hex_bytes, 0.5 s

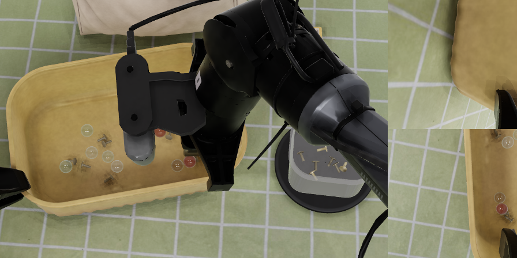R -6 760 323, -22 98 1, -10 -3 99, 7. L -191 800 292, 73 58 37, 51 -82 26, 13. Camera 865, -1 91 40, 100 1 0

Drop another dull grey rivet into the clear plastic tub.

47E8127677B06EB959FB2800800800800800800E28
